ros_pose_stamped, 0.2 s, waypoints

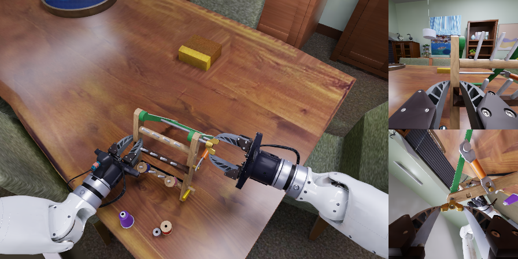R 449 64 225, 15 99 1, -62 11 -78, 44. L 453 300 148, 97 -22 2, -22 -97 0, 16. Camera 84 6 804, 56 18 -81, 30 -95 0
right_pose: {position: {x: 0.4489, y: 0.0637, z: 0.2253}, orientation: {x: -0.642, y: 0.283, z: 0.183, w: 0.688}}
right_gripper: {position: 0.0436}
left_pose: {position: {x: 0.4532, y: 0.3000, z: 0.1477}, orientation: {x: 0.696, y: -0.078, z: 0.710, w: 0.081}}
left_gripper: {position: 0.0158}

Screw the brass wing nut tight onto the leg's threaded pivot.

right_pose: {position: {x: 0.4496, y: 0.0681, z: 0.2253}, orientation: {x: -0.642, y: 0.284, z: 0.183, w: 0.689}}
right_gripper: {position: 0.0000}
left_pose: {position: {x: 0.4532, y: 0.3002, z: 0.1468}, orientation: {x: 0.694, y: -0.077, z: 0.712, w: 0.082}}
left_gripper: {position: 0.0000}
